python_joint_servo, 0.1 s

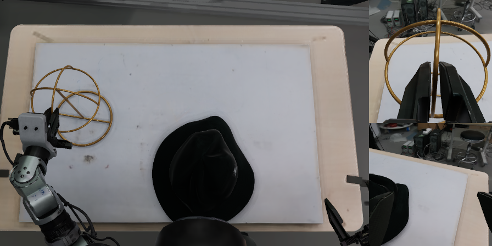R joints 18 -20 -64 -36 33 37 70, 180 -277 304, 88 40 -27, 40 -91 -3, 82. L joints -23 31 39 -9 -2 49 -43, 336 331 232, 92 -5 -39, -6 -100 -1, 8. Camera 105 33 1074, 25 1 -97, 5 -100 0
right.servo_j([0.316, -0.356, -1.109, -0.632, 0.582, 0.648, 1.224])
right.gripper.move(0.082)
left.servo_j([-0.406, 0.536, 0.684, -0.153, -0.034, 0.859, -0.753])
left.gripper.move(0.008)

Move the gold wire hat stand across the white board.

left.servo_j([-0.415, 0.535, 0.676, -0.151, -0.036, 0.856, -0.751])
left.gripper.move(0.000)
